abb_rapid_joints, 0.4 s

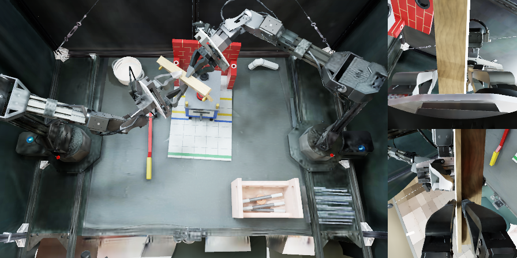R joints -39 10 -7 67 74 23, 130 18 325, -54 74 -40, -5 -51 -86, 7. L joints -2 -9 43 122 56 113, 132 41 294, 67 -74 6, 25 30 92, 45. Camera -256 16 965, 33 -1 -95, -1 -100 1
T_ROB_R: MoveAbsJ [-39.0,10.4,-7.4,67.3,74.2,23.3], vmax, fine, tool0;
T_ROB_R: g_MoveTo 6.9;
T_ROB_L: MoveAbsJ [-2.3,-9.5,43.3,121.8,55.5,112.7], vmax, fine, tool0;
T_ROB_L: g_MoveTo 45.0;

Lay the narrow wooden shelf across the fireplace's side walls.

T_ROB_R: MoveAbsJ [-38.6,9.8,-7.4,68.0,73.8,23.0], vmax, fine, tool0;
T_ROB_R: g_MoveTo 0.0;
T_ROB_L: MoveAbsJ [-3.8,-9.7,43.0,122.0,55.5,114.0], vmax, fine, tool0;
T_ROB_L: g_MoveTo 62.5;
